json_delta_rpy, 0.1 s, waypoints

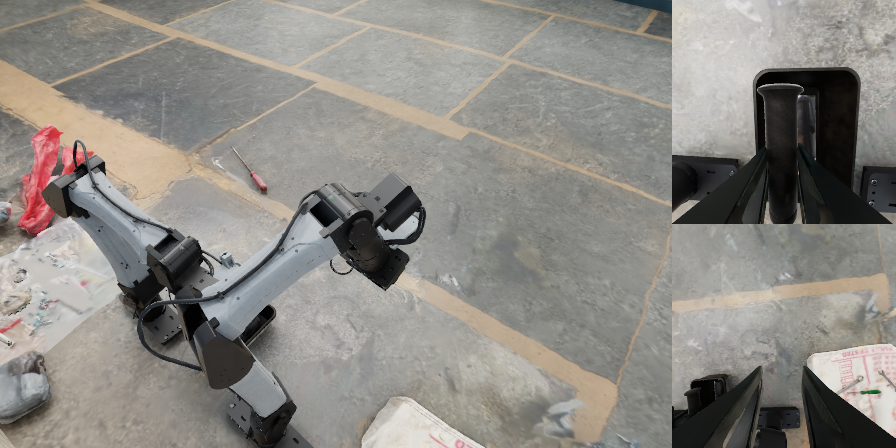R 273 -262 305, 46 -1 -89, -3 -100 -1, 41. L 92 34 87, 34 4 -94, 6 -100 -2, 29. Camera -164 -534 937, 53 47 -71, 67 -75 0

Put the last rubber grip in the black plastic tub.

{"right": {"position": {"x": -0.7, "y": -0.4, "z": 0.0}, "rotation": {"roll": -0.3, "pitch": 0.1, "yaw": -0.1}}, "left": {"position": {"x": 2.8, "y": -10.2, "z": -32.1}, "rotation": {"roll": -1.2, "pitch": -0.2, "yaw": 0.1}, "grip": 0.00}}
